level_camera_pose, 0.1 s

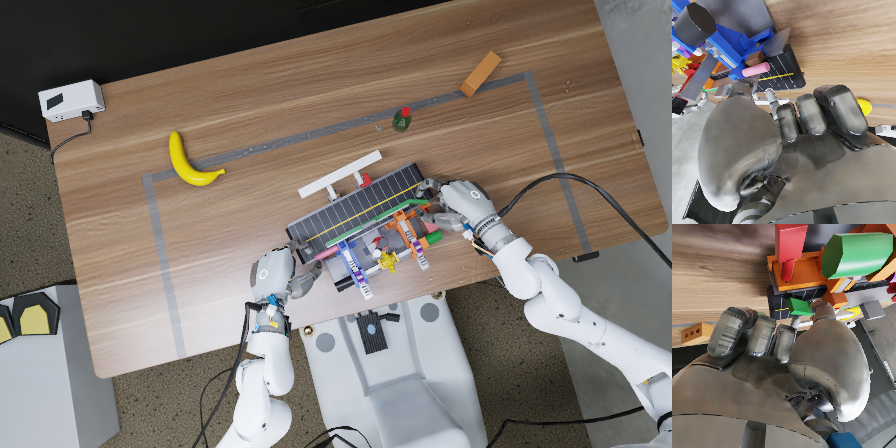R 190 1004 157, -52 85 3, -8 -2 -100, 26, tips -62 -146 229, -59 -180 229, -28 -145 132, -7 -147 129, 13 -153 122. L -45 978 35, 46 87 16, -58 16 80, 21, tips -65 152 216, -65 181 218, -33 152 123, -12 154 120, 8 159 113. Camera 1133, 0 99 11, 100 0 0
R548751289448585503492498400026t500500500i500500500m500500500r500500500l500500500 L489745259546587516442516580021t500500500i500500500m500500500r500500500l500500500

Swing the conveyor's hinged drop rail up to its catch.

R552747290449586504491499400028 L489745259546587516442516580022
